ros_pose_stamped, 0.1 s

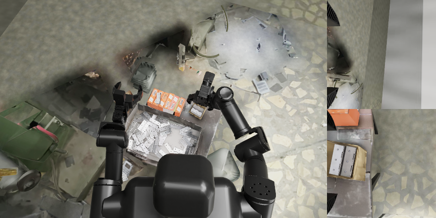R 514 -137 73, 6 -2 -100, -35 -94 0, 94. L 583 224 217, 96 -16 -25, -16 -99 1, 94. Camera 17 45 1310, 36 1 -93, 1 -100 -1
right_pose: {position: {x: 0.5143, y: -0.1373, z: 0.0734}, orientation: {x: 0.984, y: -0.177, z: 0.029, w: 0.003}}
right_gripper: {position: 0.0944}
left_pose: {position: {x: 0.5830, y: 0.2244, z: 0.2172}, orientation: {x: 0.787, y: -0.062, z: 0.611, w: 0.052}}
left_gripper: {position: 0.0944}

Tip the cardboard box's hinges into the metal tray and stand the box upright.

right_pose: {position: {x: 0.5132, y: -0.1389, z: 0.0660}, orientation: {x: 0.978, y: -0.208, z: -0.003, w: 0.000}}
